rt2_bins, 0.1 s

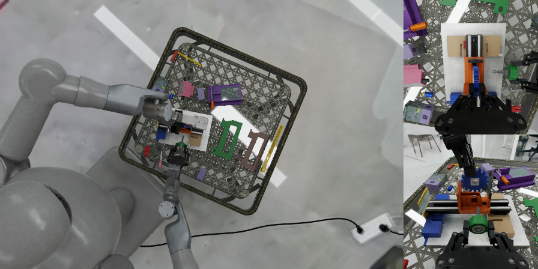R 415 -69 84, 80 54 -26, 56 -83 -1, 29. L 480 -9 143, 14 -21 -97, -83 -56 0, 8. Camera 414 -191 1491, 7 7 -99, 71 -70 0

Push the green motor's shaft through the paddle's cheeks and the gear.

0 128 128 128 128 128 128 255 128 128 127 128 128 128 255
